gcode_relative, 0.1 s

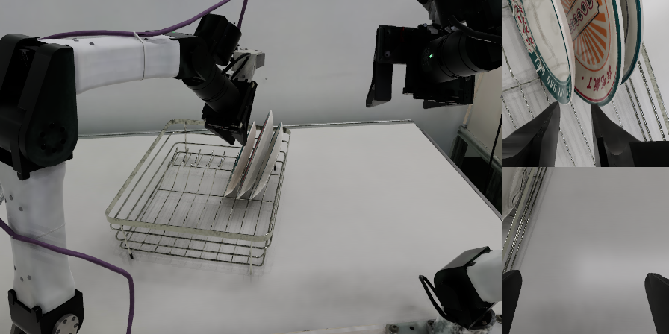R 212 -235 338, 86 6 -51, 1 -99 -10, 89. L 356 9 202, 52 -45 -73, -58 -81 8, 22. Camera -398 68 620, 83 -9 -54, -11 -99 1

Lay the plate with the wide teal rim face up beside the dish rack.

T2 G91 G1 X0.4 Y-0.2 Z-1.1 A0.0 B0.0 C0.0 S23.0
